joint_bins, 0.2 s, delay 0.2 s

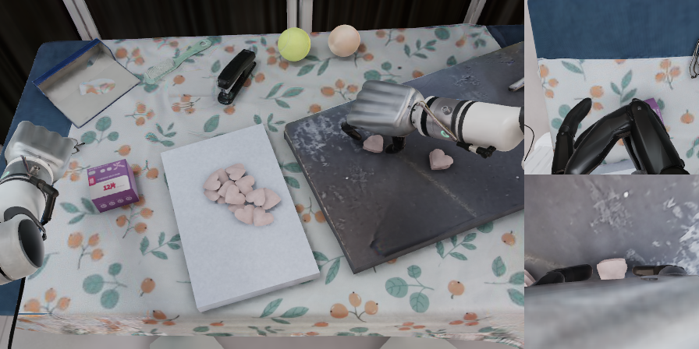R joints 73 -86 -17 -59 -91 42 8, 491 -105 43, -6 3 -100, 46 89 0, 44, tips -14 92 126, -24 130 141, -27 82 85, -45 82 84, -55 84 62. L joints -74 -69 29 -117 3 74 50, 371 417 105, -13 11 -99, 99 -2 -13, 50, tips 31 88 124, 48 129 135, 39 81 78, 58 80 75, 65 81 53. Camera 21 16 740, 50 8 -86, 4 -100 -7

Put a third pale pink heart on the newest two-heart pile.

138 140 142 95 164 107 103 136 128 128 128 128 128 128 128 128 128 128 128 128 128 128 128 128 128 128 128 128 128 128 149 128 128 128 128 128 128 128 128 128 128 128 128 128 128 128
